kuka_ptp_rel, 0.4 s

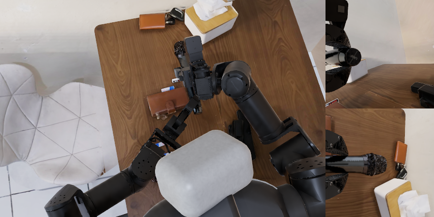R joints -24 -16 19 -102 -78 65 -67, 533 -142 142, 57 -2 -82, -4 -100 0, 36. L joints -30 26 -84 -88 -60 21 14, 425 -149 138, 61 -79 -9, 6 16 -98, 35. Camera 18 96 1408, 30 -9 -95, -29 -96 0

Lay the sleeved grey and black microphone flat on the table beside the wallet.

R: GRIP(0.0)
L: PTP_REL {A1 -1.15, A2 -0.84, A3 0.47, A4 1.90, A5 0.99, A6 -1.36, A7 0.31}
L: GRIP(0.0)
